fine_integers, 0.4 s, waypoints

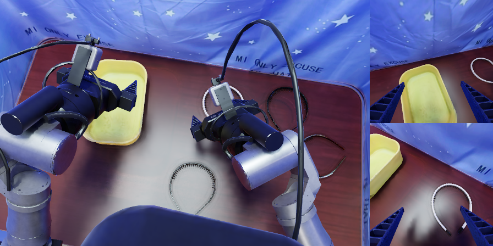R 446 -17 104, 57 45 -69, 62 -79 0, 103. L 434 218 224, 80 -13 -59, -17 -98 -2, 103. Camera 141 -9 878, 31 7 -95, 21 -98 0
44574,-1740,10444,-25256,-8702,-10835,10340,43363,21753,22380,27409,-2569,13908,10340

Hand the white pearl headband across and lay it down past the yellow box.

44654,-1730,9478,-25290,-8731,-10816,6356,43363,21753,22380,27409,-2569,13908,10340
